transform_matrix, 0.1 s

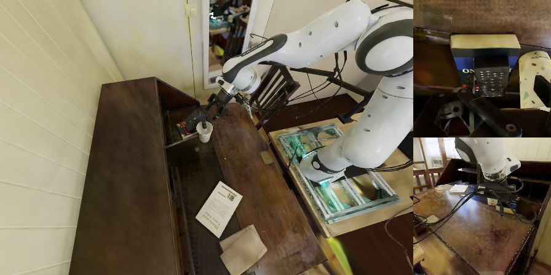R 483 -414 94, 61 16 -78, -25 97 0, 77. Camera 637 126 746, -13 -51 -85, -97 23 1
matrix: -0.755 -0.246 0.608 0.483 -0.190 0.969 0.156 -0.414 -0.628 0.002 -0.779 0.094; gripper: 0.077

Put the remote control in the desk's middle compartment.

matrix: -0.711 -0.279 0.645 0.491 -0.207 0.960 0.188 -0.414 -0.672 0.000 -0.741 0.093
